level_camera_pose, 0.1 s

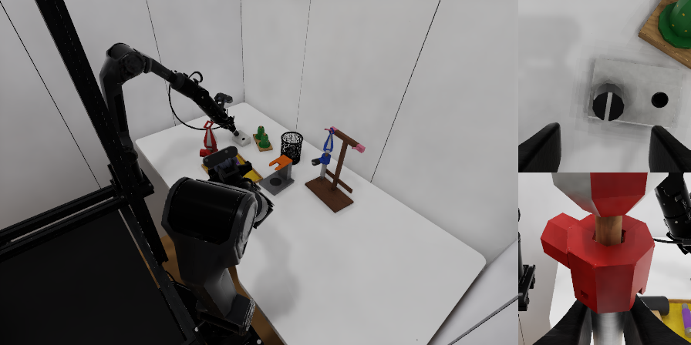R -119 468 558, -53 13 84, 84 -7 54, 18. L -123 610 968, 41 84 37, 73 -5 -68, 48. Camera 696, 0 67 75, 100 0 0
R470617389447513584584493554018 L469652492541584537573495432048

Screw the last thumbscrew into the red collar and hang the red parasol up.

R470617389447513584584493554000 L471656494541583537573495432048
